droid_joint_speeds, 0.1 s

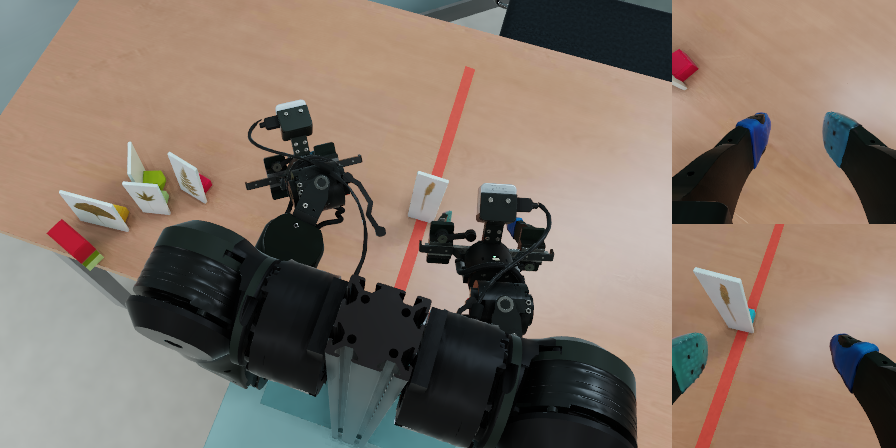R joints -17 8 -18 122 -2 -6 -47, 278 -81 208, 79 17 -58, 24 -97 4, 76. L joints 0 1 6 104 15 40 68, 304 200 162, 51 39 -77, 58 -81 -3, 33. Camera -108 -5 970, 38 13 -92, 33 -95 0

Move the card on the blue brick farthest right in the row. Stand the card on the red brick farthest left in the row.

[0.28, -0.21, -0.26, -0.22, -0.24, -0.30, -0.39, 0.22, -0.05, -0.09, -0.36, -0.09, -0.03, 0.16, 0.04, 0.66]
